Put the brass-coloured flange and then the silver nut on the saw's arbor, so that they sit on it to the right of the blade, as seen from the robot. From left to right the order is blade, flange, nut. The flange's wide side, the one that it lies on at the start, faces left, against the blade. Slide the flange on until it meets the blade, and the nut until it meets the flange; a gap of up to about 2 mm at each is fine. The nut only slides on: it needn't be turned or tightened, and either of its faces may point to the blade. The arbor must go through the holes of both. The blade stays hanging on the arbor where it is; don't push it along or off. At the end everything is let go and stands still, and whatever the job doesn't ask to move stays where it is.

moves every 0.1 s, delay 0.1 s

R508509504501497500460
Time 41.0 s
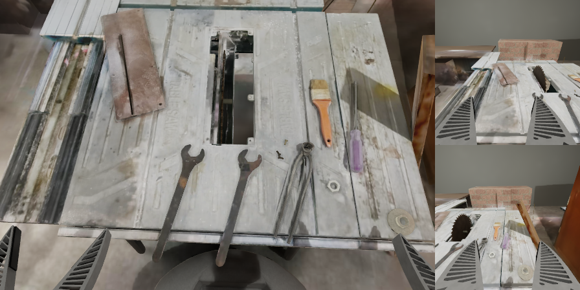C567 R571591255504535594600503494119e544541096 L438594257503539592600500497119e434536097

R517518508503494500460
R520525510504493500467
R518527511504493500493
R517528511503494500500
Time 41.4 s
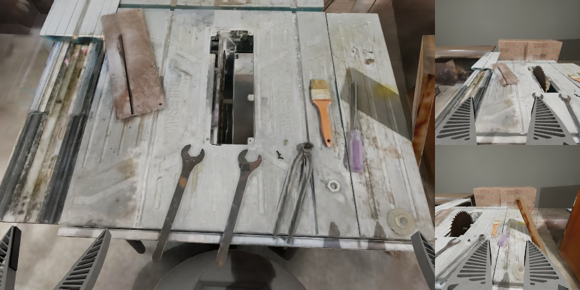C567 R577599257497532595600503502070e549549099 L438594257503539592600500497119e434536097

R516529510503494500500
R514530509504494500500
R513528509503494499500
R509517507502496499500
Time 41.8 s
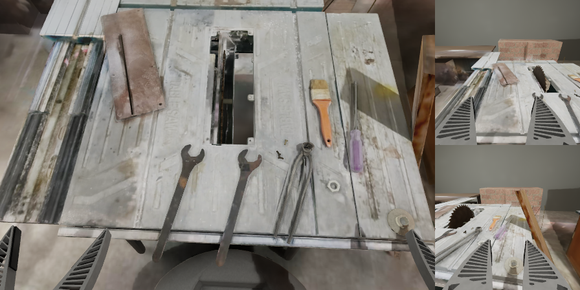C567 R583612259489529595599502511068e555559106 L438594257503539592600500497119e434536097

R505513505502497500500
R503514504503497500500
R504514503502497500500
R503511503
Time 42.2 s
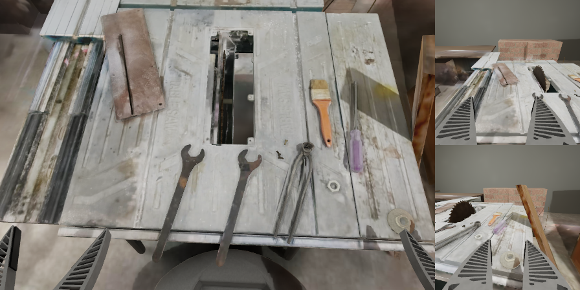C567 R585619260485527595599501515068e559564110 L438594257503539592600500497119e434536097

R503508503502498500500
R502507503
R502505502
R501504502501499500500
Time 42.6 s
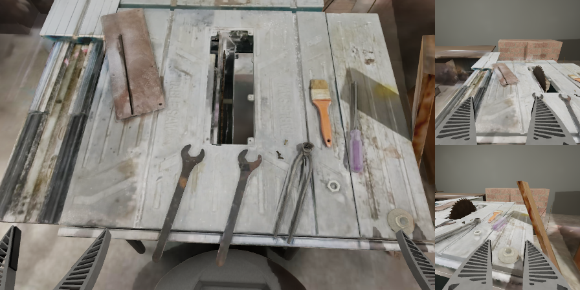C567 R587623261483526595598501517068e561567113 L438594257503539592600500497119e434536097

R500504502
R500504502501498500500
R500504502
R500501502
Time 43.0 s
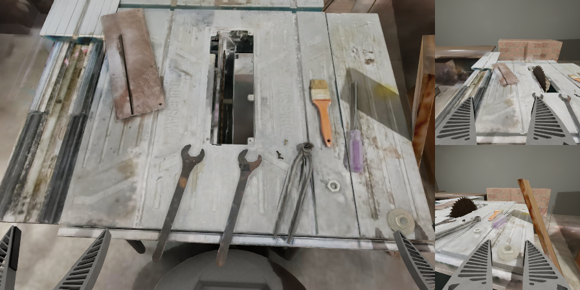C567 R587626261481525595598501519068e561568114 L438594257503539592600500497119e434536097

hold
R500498501
R500498501
R500498501
hold
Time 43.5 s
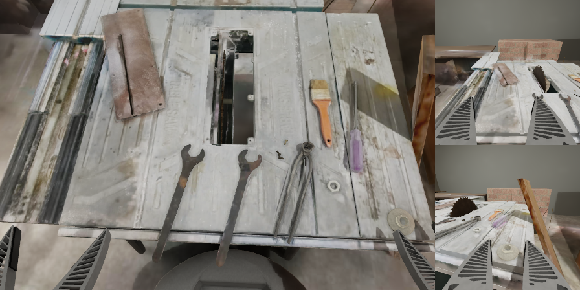C567 R587626261481525595598501520068e562568115 L438594257503539592600500497119e434536097

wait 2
R500502502
R500503503
R499504504
R498503502
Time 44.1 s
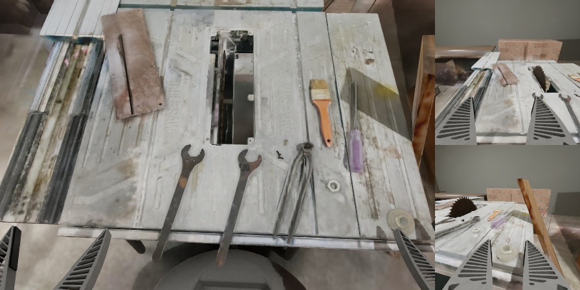C567 R587626262481524595598501519068e562569116 L438594257503539592600500497119e434536097

R498504502
R498505503
R498505504
R499503503
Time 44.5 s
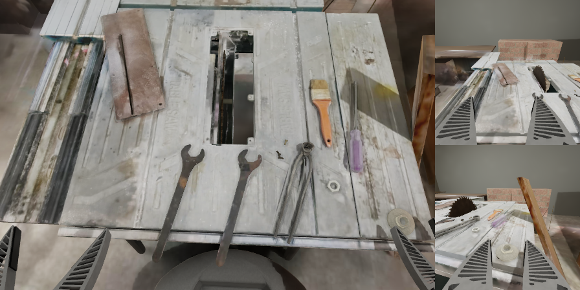C567 R587627263481524595598501519068e562570117 L438594257503539592600500497119e434536097

R499504502
R499506502
R499506502
R499506502
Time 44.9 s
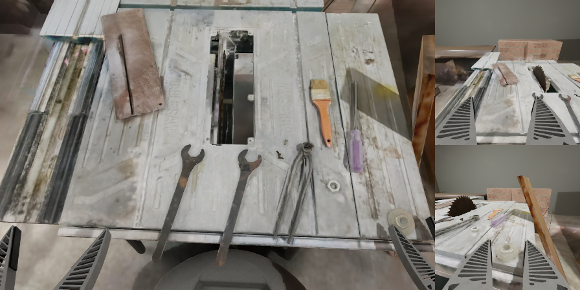C567 R587629264481524595598501519068e562571118 L438594257503539592600500497119e434536097

R499507501
R499506500
R498505500
R498504500
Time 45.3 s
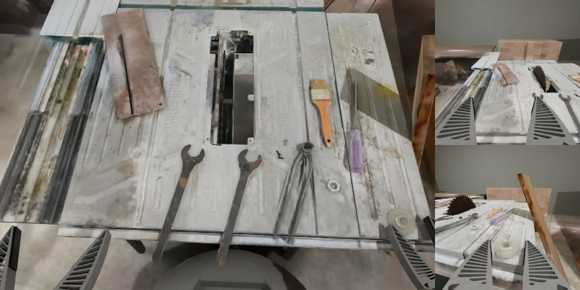C567 R587631264481524595598501519068e562572119 L438594257503539592600500497119e434536097

R498504500
R498505500
R498505500
R498505500
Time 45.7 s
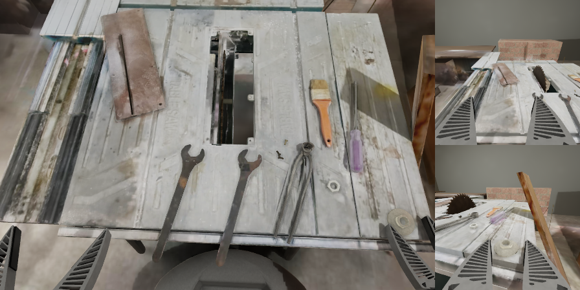C567 R587632265481524595598501519068e562572120 L438594257503539592600500497119e434536097

R498505500
R500500500
R500500500500500500500
hold
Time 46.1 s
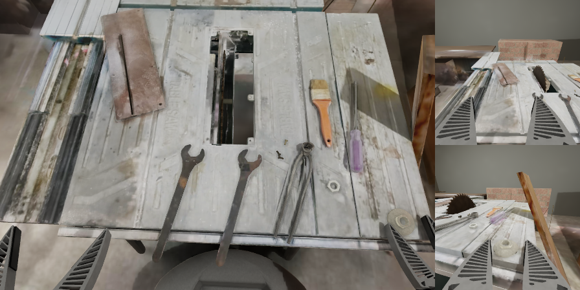C567 R587632265481524595598501519068e562572120 L438594257503539592600500497119e434536097

hold
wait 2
R497501500
R495501500
R495500500
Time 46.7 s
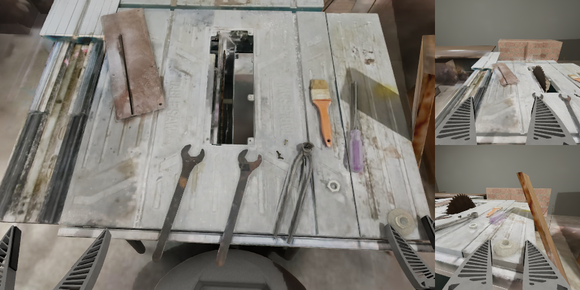C567 R587632265481524595598501519068e562572120 L438594257503539592600500497119e434536097

R497501500500500500468
R499501499500500500468
R499502499499500500484
R499502499499500500490
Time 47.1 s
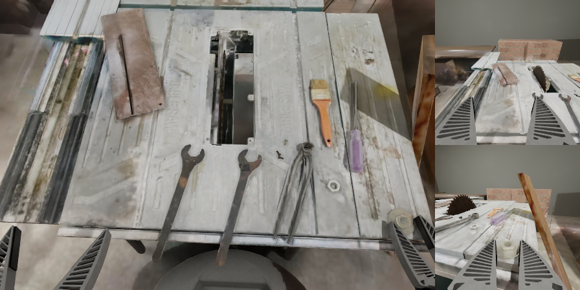C567 R586631265481523595598501519047e561572120 L438594257503539592600500497119e434536097

R499503499499500500491
R500502499500500500491
R500502499
R499502499
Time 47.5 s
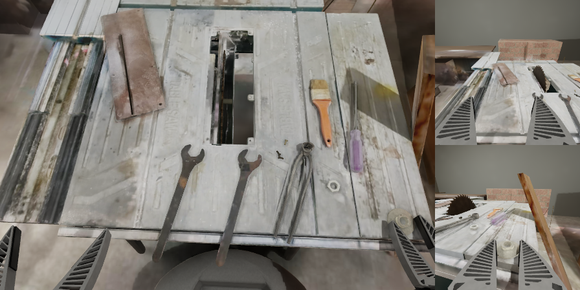C567 R586631265481523596598501519046e561572120 L438594257503539592600500497119e434536097

R499502499
R499502499
R499502499
R499502499
R500502499
R500502499
R500502500
R500502500499500500515
R500502499499500500515
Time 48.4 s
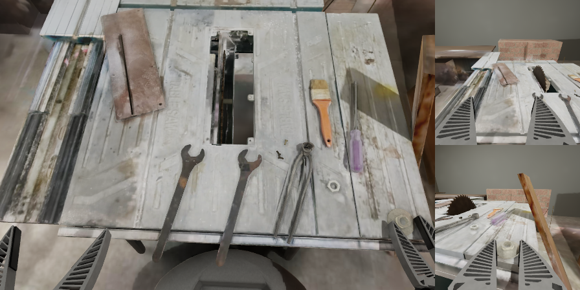C567 R586631265481523596598501519047e561572120 L438594257503539592600500497119e434536097

R500502499499500500513
R500502499
R500502499
hold
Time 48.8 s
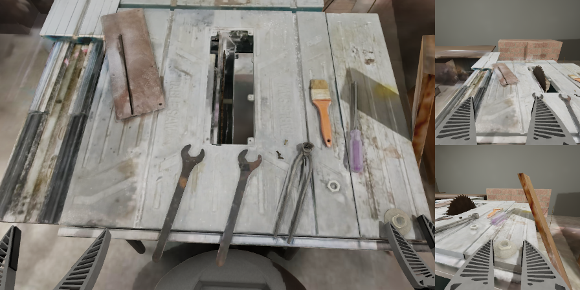C567 R586632265481523595598501519060e561572120 L438594257503539592600500497119e434536097

hold
R500502499
R500502498
R500502498
R500502498
R500502498
R500502499
R500502499
R500502499
R500502499
hold
R500499499
R500496499
R498495499500500499509
R497495499501500499508
R497496498501500500505
R498495500
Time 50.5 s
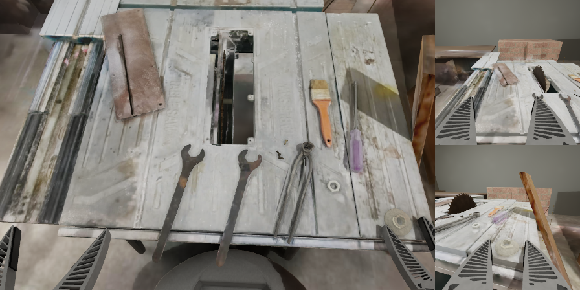C567 R585632264481525595598501519067e561571119 L438594257503539592600500497119e434536097

R499495501
R499495501
R500496501
R500496501
R500496501
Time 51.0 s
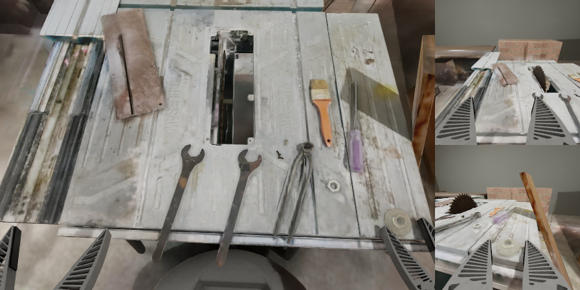C567 R585631264481524595598501519068e561571118 L438594257503539592600500497119e434536097

R500497501
hold
hold
hold
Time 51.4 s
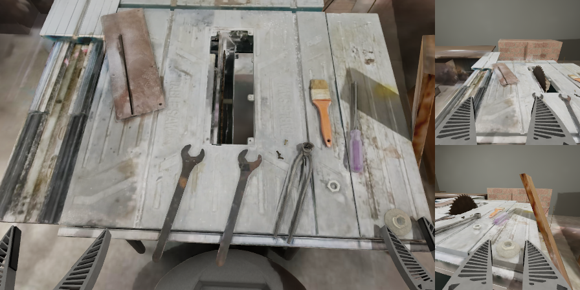C567 R585631264481524595598501519068e561571118 L438594257503539592600500497119e434536097

R500501501
R500502501
R501504501
R501503502
R500503502
R499503501
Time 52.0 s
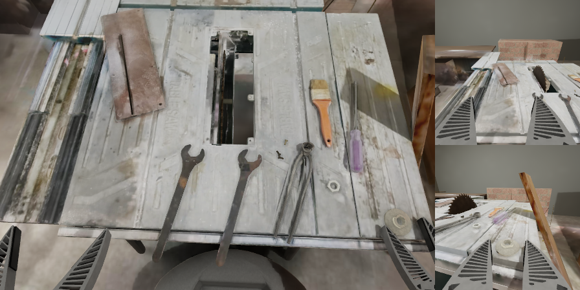C567 R585632264481524595598501519068e561572119 L438594257503539592600500497119e434536097

R499503501
R499503501
R499504501
R499505501
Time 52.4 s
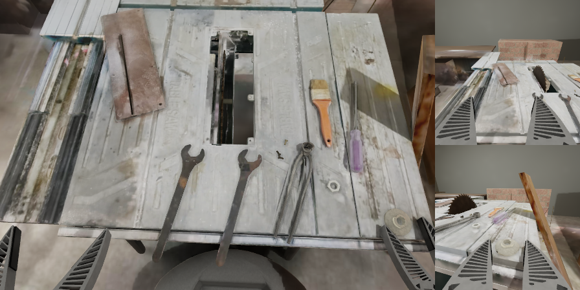C567 R585632264481523596598501519068e560572119 L438594257503539592600500497119e434536097

R500500500
hold
hold
R501502500
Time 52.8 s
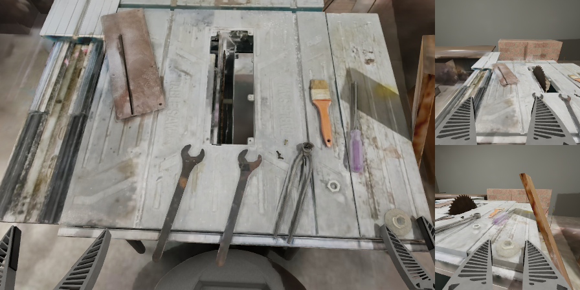C567 R585632264481523596598501519068e560572119 L438594257503539592600500497119e434536097

R501502500
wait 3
R500502500
R500503501
R500503501501500500469
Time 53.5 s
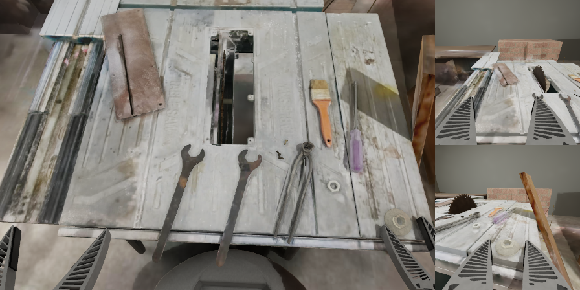C567 R585632264481523595598501519068e561572119 L438594257503539592600500497119e434536097

R500503500501500500469
R498503499500500500483
R498503499499500500490
R498503500499500500490
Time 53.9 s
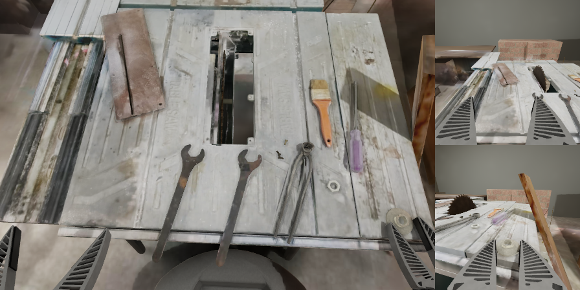C567 R586632265481522596598500519048e561572120 L438594257503539592600500497119e434536097

R498503499499500500490
R498503499
R499503499
R499503499
R499503499
R499503499
R499503499
R499503499
R499503499
R500494497
R502486496
